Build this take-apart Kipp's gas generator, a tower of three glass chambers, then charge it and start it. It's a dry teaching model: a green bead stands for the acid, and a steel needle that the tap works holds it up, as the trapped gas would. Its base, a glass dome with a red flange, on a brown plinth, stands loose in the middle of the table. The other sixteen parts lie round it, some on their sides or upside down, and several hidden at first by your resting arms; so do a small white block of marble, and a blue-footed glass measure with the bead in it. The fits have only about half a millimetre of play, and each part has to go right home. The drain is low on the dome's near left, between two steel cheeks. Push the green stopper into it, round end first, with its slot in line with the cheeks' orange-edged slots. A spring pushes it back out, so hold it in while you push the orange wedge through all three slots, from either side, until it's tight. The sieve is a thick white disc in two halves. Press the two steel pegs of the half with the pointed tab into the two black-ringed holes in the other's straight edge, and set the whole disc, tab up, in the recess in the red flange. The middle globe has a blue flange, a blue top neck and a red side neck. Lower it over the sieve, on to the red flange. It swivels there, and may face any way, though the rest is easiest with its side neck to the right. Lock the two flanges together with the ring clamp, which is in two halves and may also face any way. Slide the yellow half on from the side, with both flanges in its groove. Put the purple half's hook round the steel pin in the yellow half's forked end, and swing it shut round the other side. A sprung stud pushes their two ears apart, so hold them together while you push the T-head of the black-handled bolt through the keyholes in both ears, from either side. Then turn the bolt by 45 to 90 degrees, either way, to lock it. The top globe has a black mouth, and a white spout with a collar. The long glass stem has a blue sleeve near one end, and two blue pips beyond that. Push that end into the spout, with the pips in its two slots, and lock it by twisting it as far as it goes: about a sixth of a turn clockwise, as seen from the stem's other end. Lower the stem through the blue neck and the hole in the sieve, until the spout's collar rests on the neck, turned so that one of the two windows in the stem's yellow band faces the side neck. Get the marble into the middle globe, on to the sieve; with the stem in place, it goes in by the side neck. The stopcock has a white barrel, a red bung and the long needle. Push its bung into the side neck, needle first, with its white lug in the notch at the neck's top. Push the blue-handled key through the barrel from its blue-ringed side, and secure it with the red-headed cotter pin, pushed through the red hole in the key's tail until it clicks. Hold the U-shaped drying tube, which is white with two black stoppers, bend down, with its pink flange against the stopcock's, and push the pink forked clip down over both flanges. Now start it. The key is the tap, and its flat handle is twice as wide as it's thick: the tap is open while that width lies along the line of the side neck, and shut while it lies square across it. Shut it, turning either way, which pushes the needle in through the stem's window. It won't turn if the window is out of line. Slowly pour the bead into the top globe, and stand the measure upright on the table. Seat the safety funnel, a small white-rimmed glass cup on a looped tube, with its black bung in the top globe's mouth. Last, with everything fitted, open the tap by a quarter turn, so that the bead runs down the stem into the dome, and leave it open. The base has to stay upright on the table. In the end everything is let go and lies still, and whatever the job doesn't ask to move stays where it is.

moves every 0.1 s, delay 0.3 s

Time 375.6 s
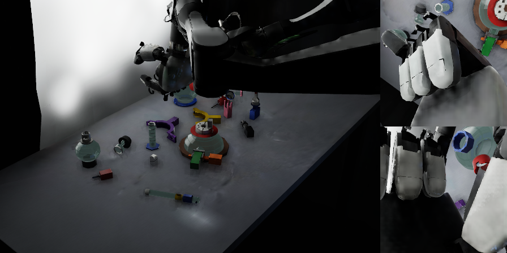C530 R504645605504572569600492504041 L469621530405530509529595490027

R489513492501501500500
R492514496
R494514498501501501500
R495512498
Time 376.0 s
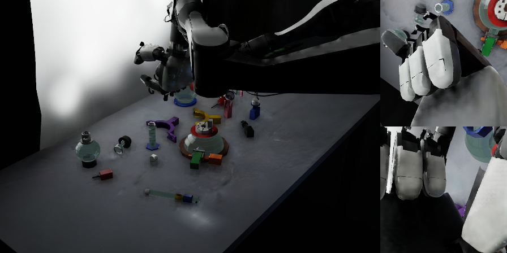C530 R497651600503572570600494502041 L469621530405530509529595490027

R496508498
R498507500
R499509501
R500509503501501499500
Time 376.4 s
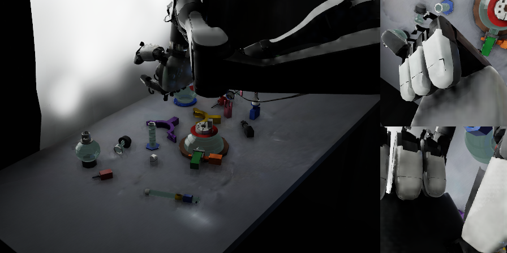C530 R496654602504571571600495499041 L469621530405530509529595490027

R501509505
R500507502
R500505500500499500460
R500503499500499500460
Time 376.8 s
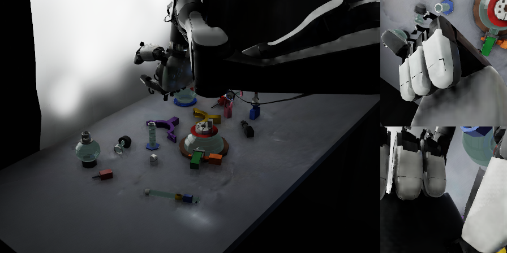C530 R495656603505570571600495498041 L469621530405530509529595490027

R501502500500500499473
R501502500500500499477
R501502500500500500477
R501502500500500500477
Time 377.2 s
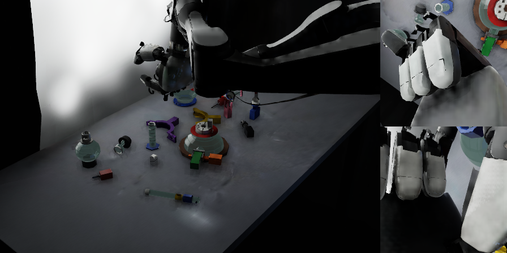C530 R495657603505570571600495499027 L469621530405530509529595490027

R501502500
R501502500
hold
hold
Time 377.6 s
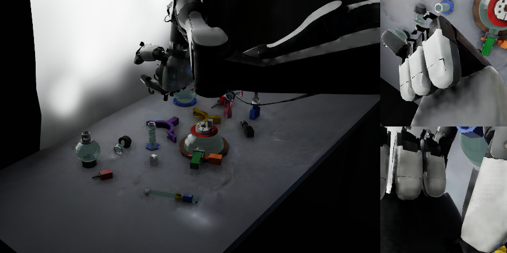C530 R495657603505570571600495499027 L469621530405530509529595490027

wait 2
R498491497499497499490 L501501501503502501500
R496481493499494499490 L501501502505505502500
R491477485498490500490 L502501501509509503500
R489473483498487501490 L503500500512512504500
R488471480499484501490 L504500497512513504500
R491470481500482501490 L505500494511513504500
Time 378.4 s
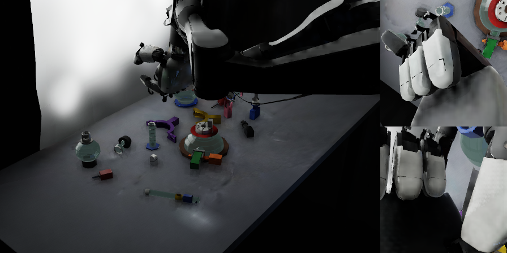C530 R494656599502571570599491507027 L469621531405527517526596494027

R495472481501482501490 L508499492511513504500
R498472482501482501490 L510498491510514504500
R501472481501482501490 L512498490509514505500
R503472480501482501490 L512498489509514505500
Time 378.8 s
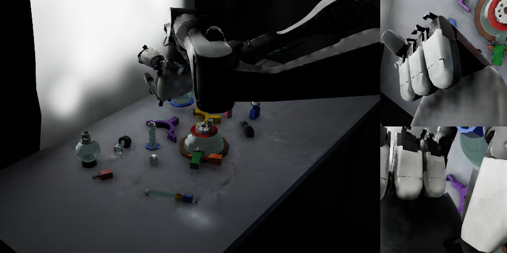C530 R491649589486573567595490531027 L472621531410517540520598505027

R507473480501482501490 L514498489508515505500
R509475480501482502490 L514497488507514506500
R511476479501482502490 L514497487507514506500
R513479478499483501490 L515497488507514506500
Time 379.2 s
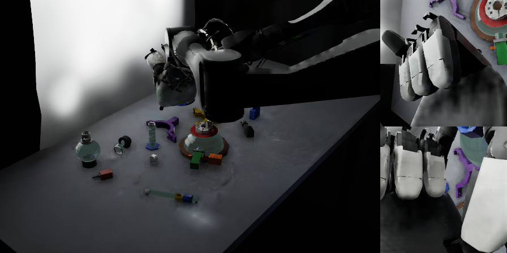C530 R492643579471574561584489554027 L479620529421505562516598513027

R513479476500482502490 L513497488506513507500
R513479475501482502490 L513496490506514507500
R514481474500482502490 L513496492507514507500
R514482473500482502490 L510496493507513508500
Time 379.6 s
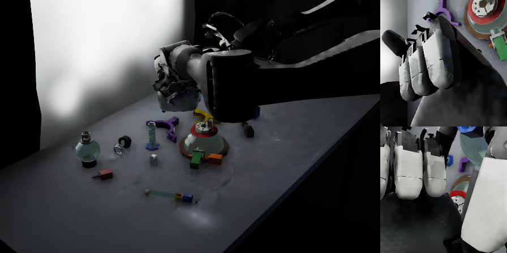C530 R497638570456573552568489573027 L486618525437491577511597520027

R514484471499482502490 L510496495507512508500
R512484470499482502490 L511496497508512508500
R511484468499482502490 L511494500508512508500
R509484467499482503490 L510494502508512508500
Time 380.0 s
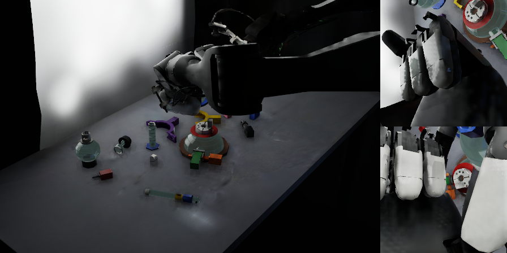C530 R503634558444573539548490587027 L493615524458477588506596529027

R507485468499483504490 L509492504510511506500
R504487471499485504490 L508494505509509505500
R502488477499489503490 L506497504506506504500
R501491481498491503490 L503500502502503502500
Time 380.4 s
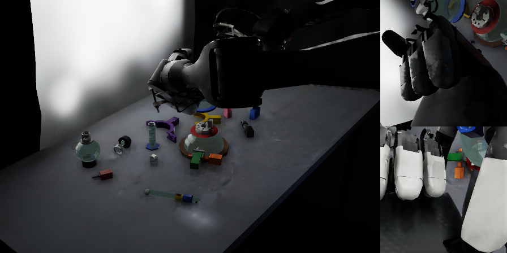C530 R507631546436573523525491596027 L498611524478460589502591542027

R500493483499492503490 L501501501
R501496485499493502490
R500497489499495502490
R499496494499497501490
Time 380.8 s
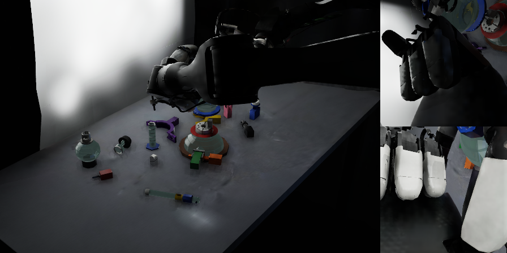C530 R509630538432572513512494599027 L500610524484455588501589546027

R498498497
R498499497
R498501497500499502490
R498502496500498502490
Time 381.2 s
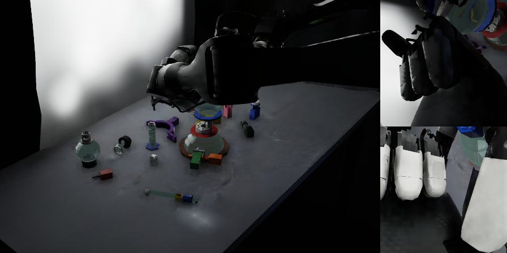C530 R510631535431572509507494600027 L500610524484455588501589546027

R498501497
R498497498
R497495499
R497494500
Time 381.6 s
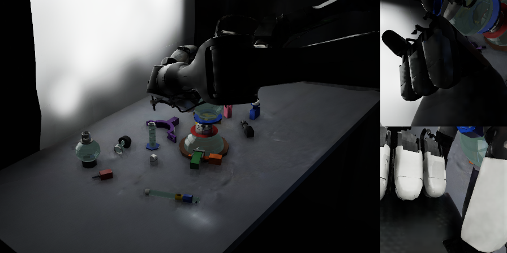C530 R510634534431572508506494600027 L500610524484455588501589546027

R497493499
R498493499
R498494499
R498496500
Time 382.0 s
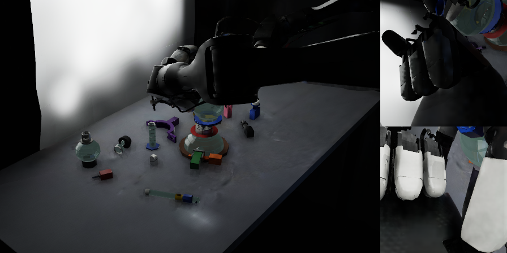C530 R510634534431572508506494600027 L500610524484455588501589546027

R499498500
hold
hold
hold
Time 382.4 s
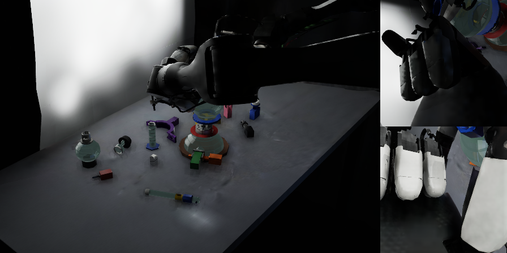C530 R509633534430571508506494600027 L500610524484455588501589546027

L498500505499501499500
L496500509498503497500
L490501520495506494500
L484504529492507491500
L482504533491507491500
L484503531492506492500
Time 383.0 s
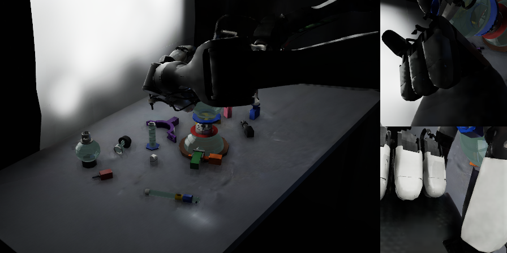C530 R509632534430571508506494600027 L498612527486461591507591540027

L489502523494505494500
L491502519494504494500
L491503516493504494500
L491502514493504494500
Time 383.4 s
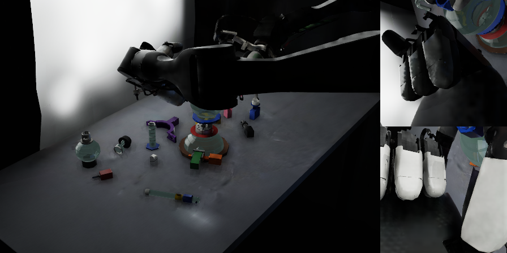C530 R509632534430571508506494600027 L492614537489473596519594529027

L494500510496502496500
R499497501500500502490 L495500508495502495500
R499494502500501503490 L495501506494503494500
R499493502499502502490 L493500506494504494500
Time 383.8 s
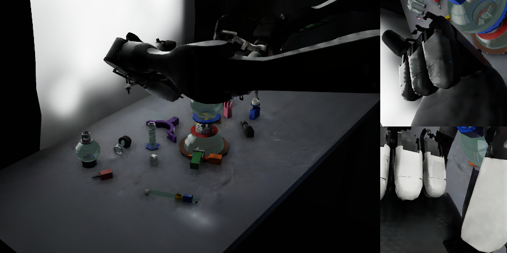C530 R509632534430571508506494600027 L488615541491482598527594520027

R500495500 L495499506496502496500
R500500500 L498499505
R501505500 L500499502
R501508499
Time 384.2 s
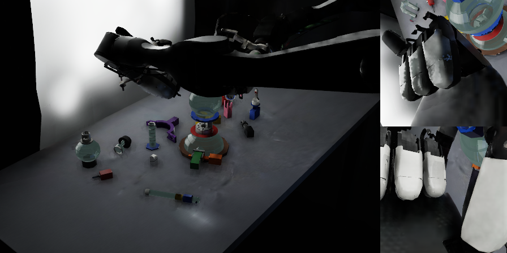C530 R509630534428569507506496600027 L486615543494491599534593511027

R501507500
R501504500
R501502500
R501502500
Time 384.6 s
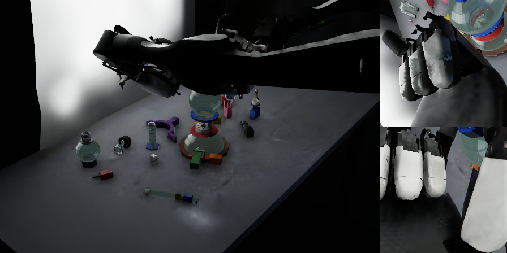C530 R509631534428569508506496600027 L486615543494491599535593511027

R501502500
R500502500
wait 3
R500497502
R499493503500501499490
R499497502
R498504500
R499510499
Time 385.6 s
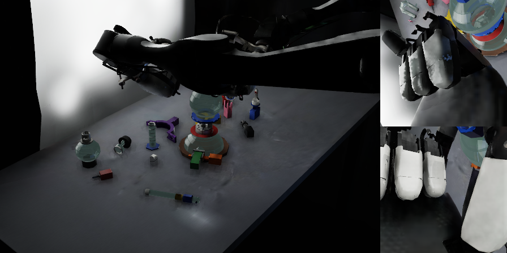C530 R509632534429570508507496600027 L486615543494491599535593511027

R500513499
R500513499
R499512500
R499511500
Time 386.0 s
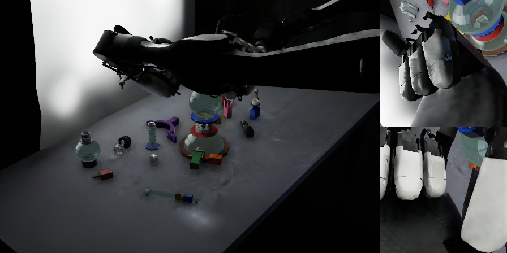C530 R509634534428569509507495600027 L486615543494491599535593511027

R499510499499499499490
R499508499
R499506499
R500504499
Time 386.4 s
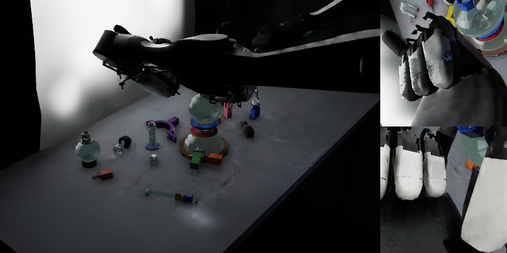C530 R508638535429569509508495600027 L486615543494491599535593511027

R500502499
R500502500
hold
R501501501
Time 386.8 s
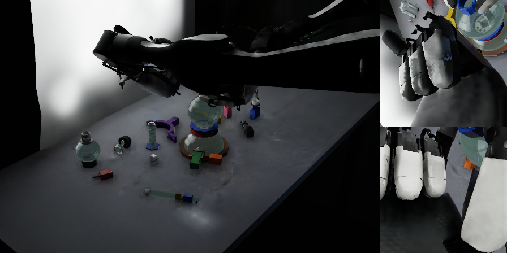C530 R508639534429570508507496600027 L486615543494491599535593511027

R502501501
R502501501
R502502500500501500490
R500502499
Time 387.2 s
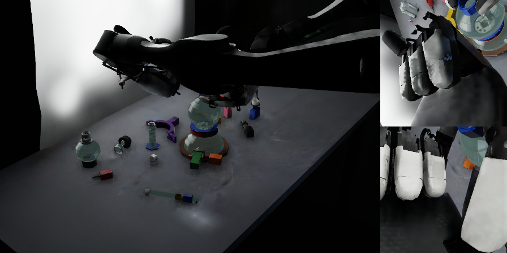C530 R508640534429570508507496600027 L486615543494491599535593511027

R499502498
R499501497
R499501498
R500502499
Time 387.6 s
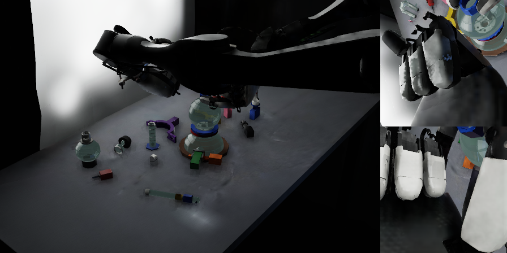C530 R509641535429570508508496600027 L486615543494491599535593511027

R500502499
R500503500
R500503500
R500505500
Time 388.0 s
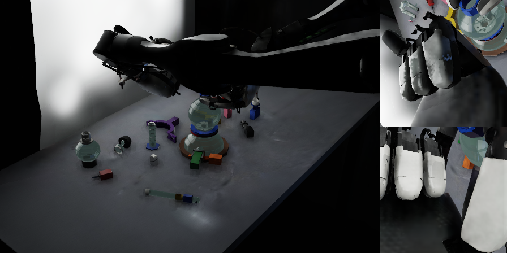C530 R509641534429570509508496600027 L486615543494491599535593511027

R500506500
R501505500
R501503499
R501503498
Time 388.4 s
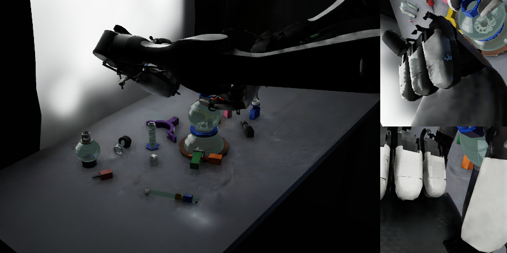C530 R508642534428569509508496600027 L486615543494491599535593511027

R500503498
R500503498
R501503498
R501502499
R501502499
R501502499
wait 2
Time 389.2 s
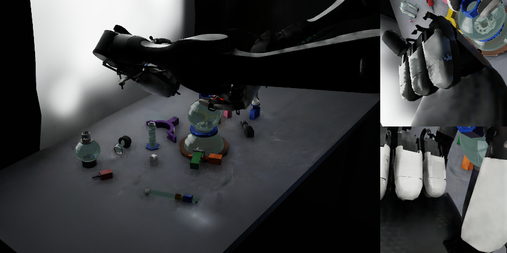C530 R508642534428569508508496600027 L486615543494491599535593511027

hold
R500502500500499499524 L501504500498501503500
R501502500500499499524 L502508499497502506500
R501502500501499499520 L504512498496503511500
R499498502501500501512 L507514498495505515500
R504487503501501501508 L508512498495506516500
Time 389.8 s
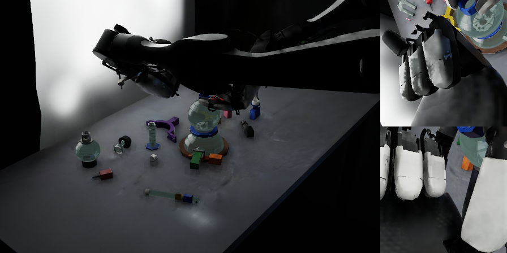C530 R508643534429570508507496600033 L486617542496494600531595507027

R508477503501501501506 L507509497496505516500
R515476500502500500500 L506507496497506516500
R519478500502500500500 L507505494498506516500
R524496495504499499500 L505503493499506516500
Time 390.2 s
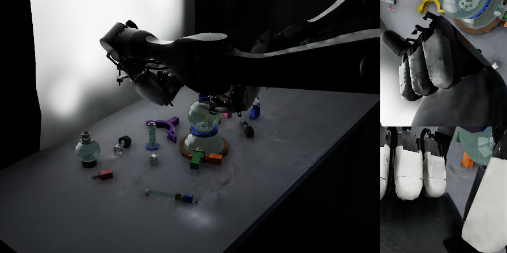C530 R510642533430571508507495600040 L487624541503502600509600497027

R527511491505500498500 L505502492500506515500
R520512493504500497500 L504501495500504510500
R514518488503500498494 L504500495501504509500
R509523483502501501494 L504500494500504510500
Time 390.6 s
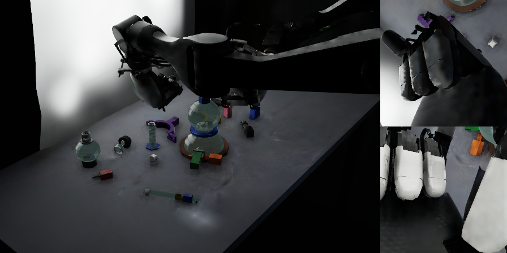C530 R518639531431571511507491599041 L488627538509507599485599494027

R509529480501502500500 L504500493500504511500
R508534476500502499500 L505500492501504511505
R503534476499503500500 L506500491501505511505
R501535477498503500500 L506500490501505511500
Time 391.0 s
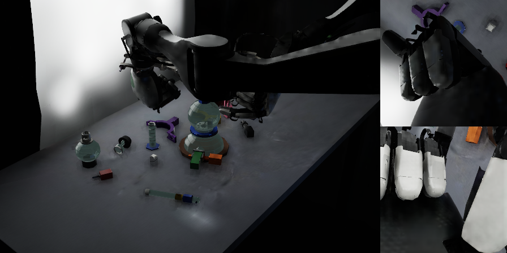C530 R522647527431571515509487599040 L489628536513510599471595494027

R500536477497503499500 L506501490500505511505
R498537479497504499500 L507501489500505512500
R497533481497504499500 L508501490501504511500
R495532483496503499500 L511503487500506512500
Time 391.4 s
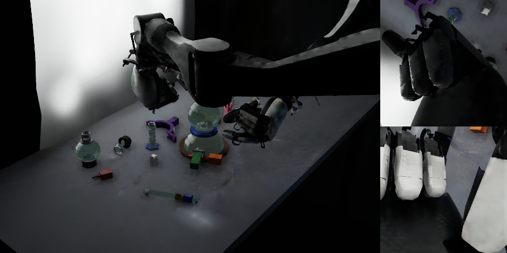C530 R523659518430570517512489599040 L490629532517513598455589496028

R491531485496503499500 L512507483499507515500
R488525491497502499500 L514510480498507516505
R486518495 L517512478497507516505
R490507497500500501462 L518514477496506516505
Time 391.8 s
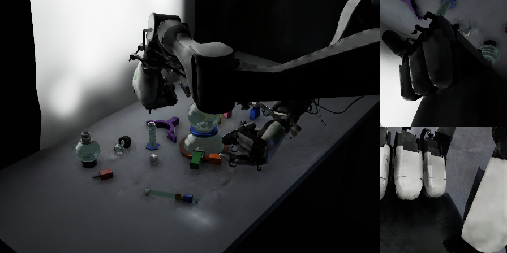C530 R521671513431570518518492598040 L491630528520517596438578500028

R495501499500500502462 L519517477495506515505
R497498499500500501479 L517521476494506515505
R498497500500499501486 L515525475492505515505
R498497501500499501486 L514528476492505515500
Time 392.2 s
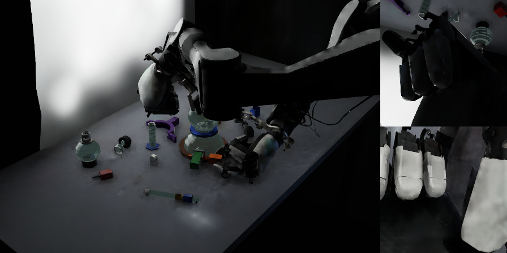C530 R518676512432571518519493598017 L495635520521526594421561501029

R498497500500500501486 L514531478492505515500
R498498500 L511535479491505515500
L509537479491504515500
L509540482493505514500
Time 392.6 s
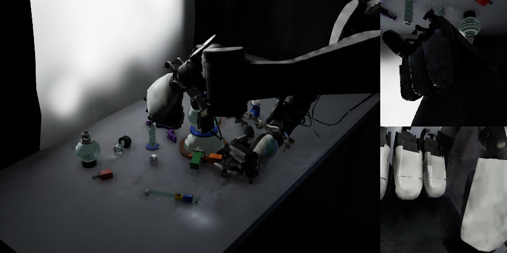C530 R518676512432571518519493598017 L497643513518538591408540501029

L510543484494506514500
L509533488495504508500
L511533490496504506500
L509530494499505508500
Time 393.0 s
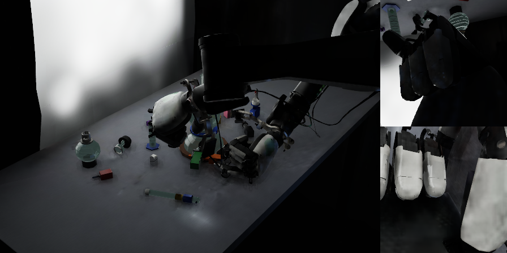C530 R518676512432571518519493598017 L496655507511547587401517504029

L508530493499504507500
L510528495498503504500
L508522499499503503500
L507518502500502503500
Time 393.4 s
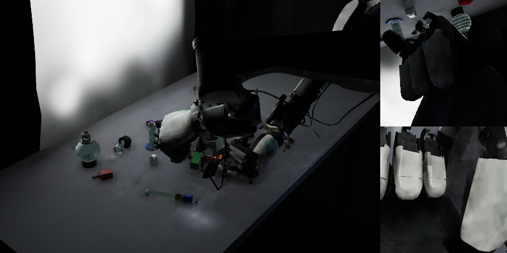C530 R518676512432571518519493598017 L499666504511549586401507509029

L505515502500502502500
L505511501
L503507502
L502505505
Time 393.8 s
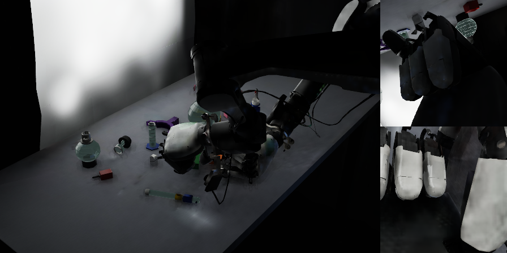C530 R518676512432571518519493598017 L501672505512550586401502512029

L502505506
L503506507
L502505506500501501500
L502503504500501501468
